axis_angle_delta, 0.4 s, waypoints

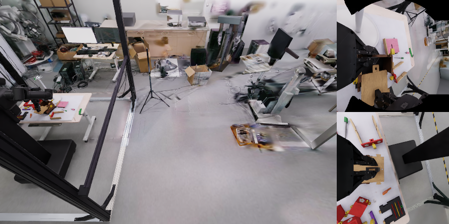R 269 19 115, -32 10 -94, 30 95 0, 18. L 442 -18 110, -21 -67 -71, -96 30 0, 10. Camera -1253 -1711 1713, 67 -1 -74, -2 -100 0

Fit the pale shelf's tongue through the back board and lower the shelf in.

right position: 1.6 -0.5 -0.3; rotation: 0.94 0.26 0.22 0.3; gripper: 0.0
left position: -0.2 -0.1 -0.1; gripper: 0.0
